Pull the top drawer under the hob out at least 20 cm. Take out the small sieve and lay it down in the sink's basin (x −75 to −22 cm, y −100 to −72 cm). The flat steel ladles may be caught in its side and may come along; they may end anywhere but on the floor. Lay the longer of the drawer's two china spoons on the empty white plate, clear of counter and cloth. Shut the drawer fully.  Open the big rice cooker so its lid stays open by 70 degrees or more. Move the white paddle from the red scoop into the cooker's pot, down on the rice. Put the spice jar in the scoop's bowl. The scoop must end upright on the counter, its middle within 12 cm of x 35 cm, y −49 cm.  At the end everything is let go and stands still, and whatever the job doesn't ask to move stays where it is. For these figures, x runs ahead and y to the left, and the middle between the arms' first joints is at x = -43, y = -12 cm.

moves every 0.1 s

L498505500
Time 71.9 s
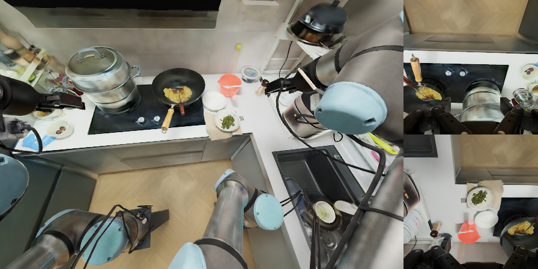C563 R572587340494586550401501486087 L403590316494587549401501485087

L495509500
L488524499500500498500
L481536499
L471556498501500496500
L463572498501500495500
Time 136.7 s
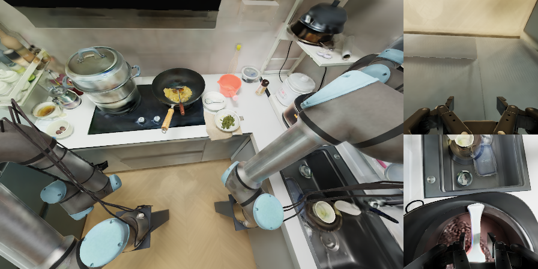C563 R684643361501599487400500494042 L353718307490579561402500483077

R478460513504502498500
R462463522507503497500
R441473535511505495509
R425482545514506494509
R416493554515507494513
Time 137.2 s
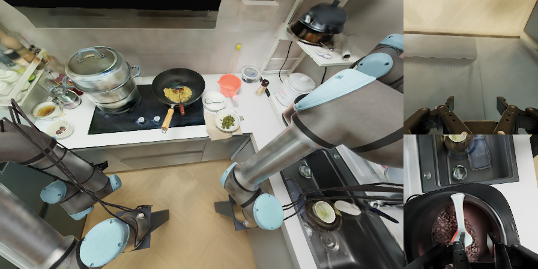C563 R672634369504600494400504499044 L353718307490579561402500483077

R411500561516508494513
R412506567516508495512
R414511572516508496508
R419516578516508497510
R423519582515508498508
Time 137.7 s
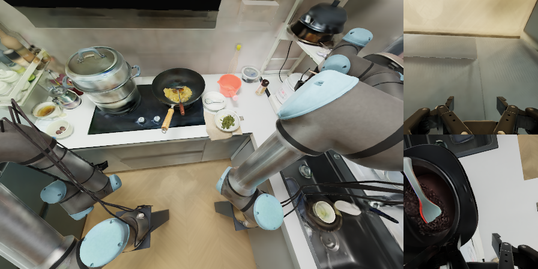C563 R647636389510599510401509508058 L353718307490579561402500483077

R431525587515508499511
R438530591514508500509
R450536595513507502513
R461538598513506503511
R473541597512505504513
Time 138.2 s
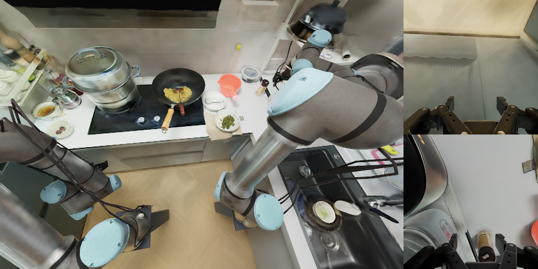C563 R631645417511597524402507517070 L353718307490579561402500483077

R482543594511504505511
R489541581509503505510
R493538570508502504507
R496533551505501503505
R498529536504501502500
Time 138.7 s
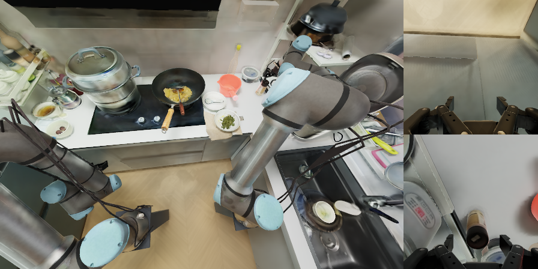C563 R628657440508594532402501521081 L353718307490579561402500483077

R498520522
R498513513
R498507507
R498504504
R498502502
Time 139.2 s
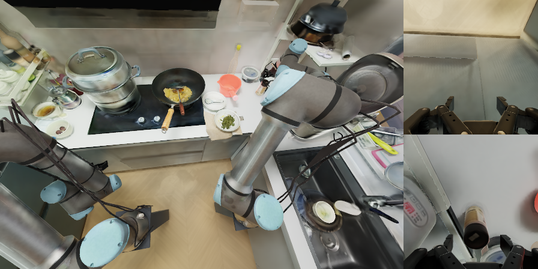C563 R628661444507594534402500521082 L353718307490579561402500483077

R498501501
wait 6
R501511503
R502521507
R503537513
R504550518
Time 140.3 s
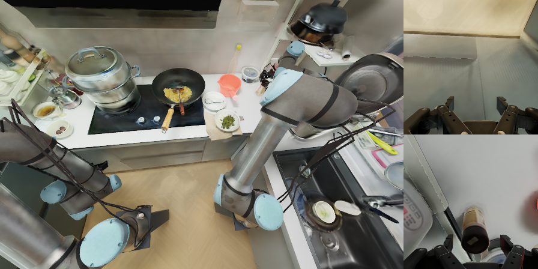C563 R627665446507594534402500521082 L353718307490579561402500483077

R504549519
R504546518
R503533513500500500460
R503521509500500500460
R502511505500500500460
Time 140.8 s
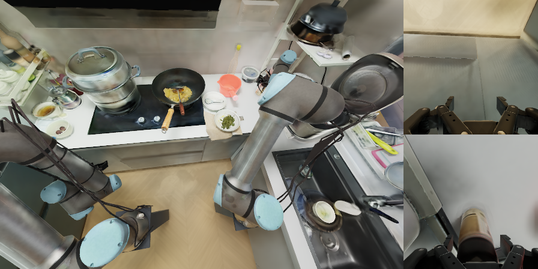C563 R628678450507594533402500521077 L353718307490579561402500483077

R502505503
R501502502500500499460
R501501501500500499460
R501500500500500500460
R501500500500500500460
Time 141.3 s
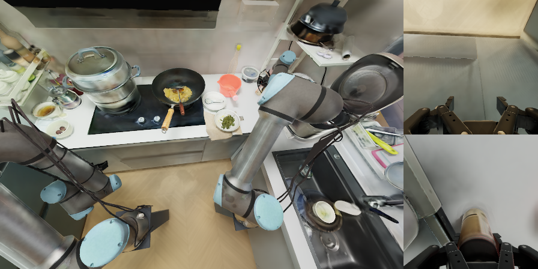C563 R628678451507594534402500521058 L353718307490579561402500483077

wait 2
R501492500
R501484500
R500467500
R500449500
R491438498501499499490
R481434496502498498490
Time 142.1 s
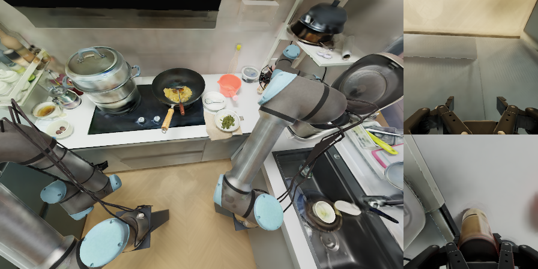C563 R628669450507594533402500521058 L353718307490579561402500483077

R458438491504496497490
R438442486506494496490
R419453484506492496490
R406461484506490496490
R398470491504489497490
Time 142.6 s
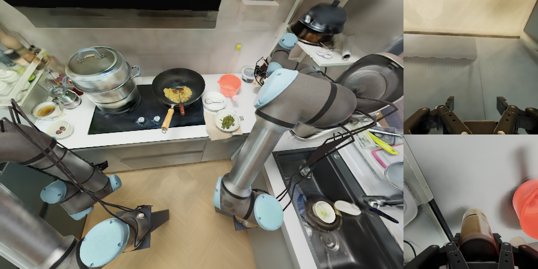C563 R612655448508592537401502515058 L353718307490579561402500483077

R393477497502488498490
R393484506499488500490
R395489513497487502490
R407492516496489502490
R418495517495490503490
